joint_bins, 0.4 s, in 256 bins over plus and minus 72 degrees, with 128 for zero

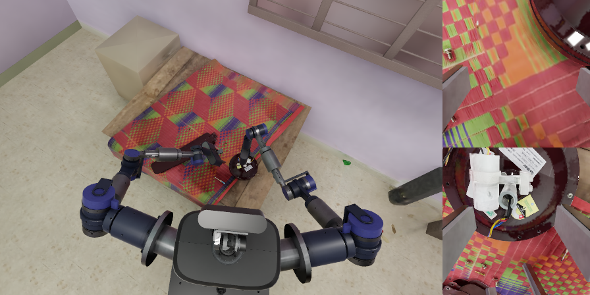R joints 144 -97 -101 -42 7 95 128, 529 -80 160, -1 -1 -100, -99 17 1, 58. L joints 37 72 2 -64 -53 30 -16, 564 62 85, 27 -45 -85, -86 -51 0, 75. Camera -120 23 1548, 46 3 -89, 10 -100 2

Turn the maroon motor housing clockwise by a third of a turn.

123 135 130 104 130 146 125 255 126 118 119 112 128 139 129 212
